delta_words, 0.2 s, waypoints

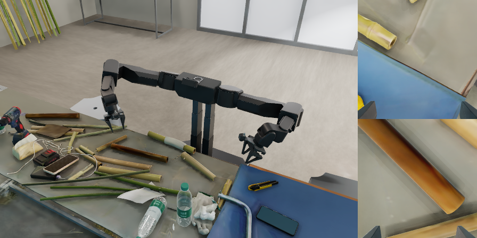R -332 939 1278, 22 92 -33, -91 7 -41, 57. L 317 929 1039, -50 86 -4, -8 0 100, 64. Base. Camera 1059, 0 56 83, 100 0 0

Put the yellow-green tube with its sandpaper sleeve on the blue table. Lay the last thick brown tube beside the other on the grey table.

R left 18 up 2 away 16 tipnear 1 cw 8 open 1 L left 22 up 1 away 13 cw 3 open 4 B500500500
